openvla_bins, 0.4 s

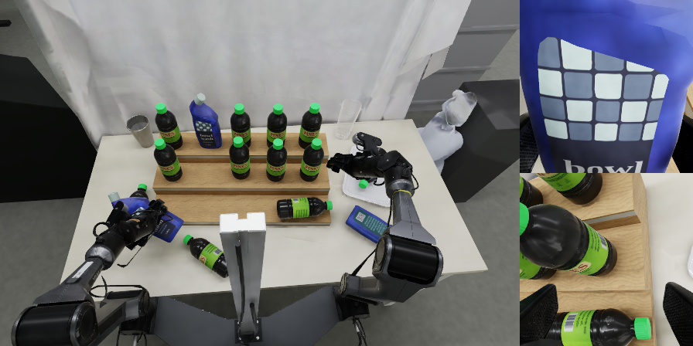R 254 -20 912, -33 -2 94, 92 23 32, 79. L -326 145 915, 5 -3 100, 55 -83 -5, 86. Camera 976, 0 -56 -83

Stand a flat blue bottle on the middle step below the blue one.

146 148 132 105 142 179 222 150 91 127 171 120 168 145
